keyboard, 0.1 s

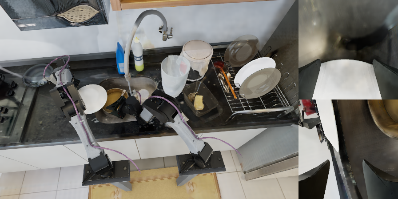R -255 909 489, -86 30 42, 26 96 -14, 54. L -502 893 593, -45 89 7, 19 2 98, 86. Camera 1087, -2 85 52, 100 3 0

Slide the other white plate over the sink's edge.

L> a3 r7 w1
